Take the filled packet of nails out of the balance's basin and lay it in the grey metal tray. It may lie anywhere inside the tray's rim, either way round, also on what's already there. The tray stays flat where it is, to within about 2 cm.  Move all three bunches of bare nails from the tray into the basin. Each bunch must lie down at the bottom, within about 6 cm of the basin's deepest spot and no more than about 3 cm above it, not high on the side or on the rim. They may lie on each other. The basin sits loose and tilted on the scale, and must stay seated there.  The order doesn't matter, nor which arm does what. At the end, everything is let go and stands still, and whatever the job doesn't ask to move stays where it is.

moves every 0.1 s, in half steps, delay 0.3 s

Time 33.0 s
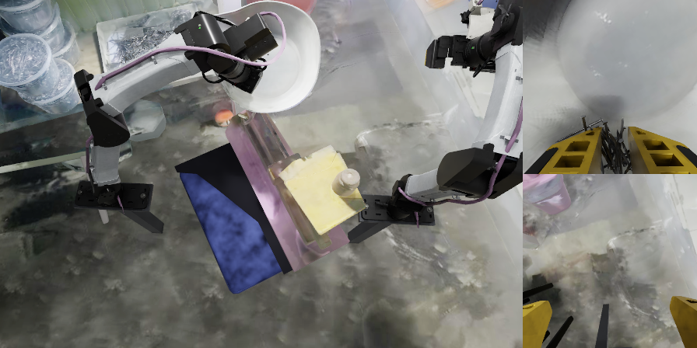C570 R613669383502589545600500494094 L494679379520588543586505449020

L513486515504508492490
L513488515506506494490
L509486513506506494490
L509486510506506494490
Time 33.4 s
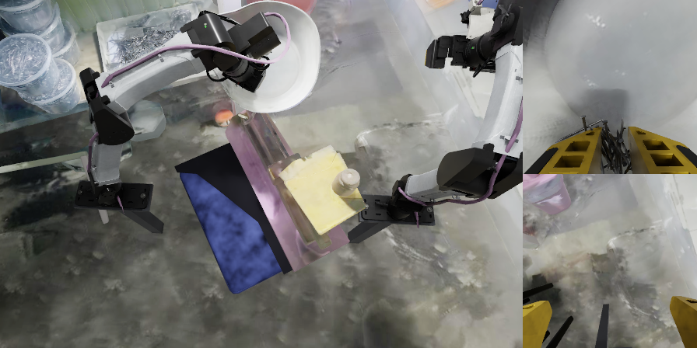C570 R613669383502589545600500494094 L496682381521589541584505447020

L508484512506506494490
L508484512506506494490
L508484512506504494490
L507480510507504493490
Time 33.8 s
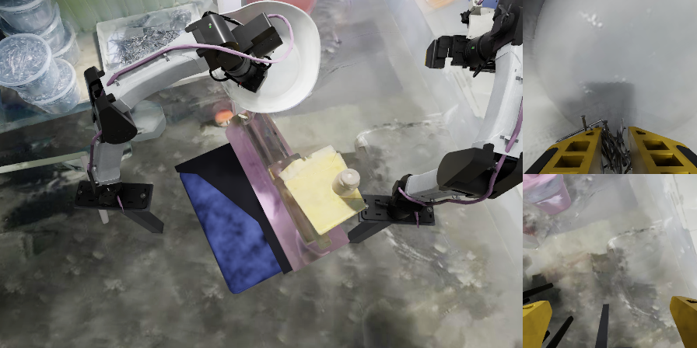C570 R613669383502589545600500494094 L497685382520590539584505446020

L506476508507504493490
L504470507509504492490
L504468507508504490490
L504468507509504492490
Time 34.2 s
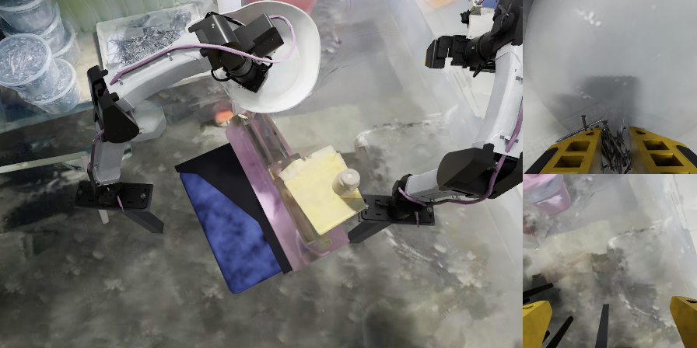C570 R613669383502589545600500494094 L497687383520590538584505445020

L503466505509504492490
L503464505509504492490
L503464505509504492490
L504464507509504492490
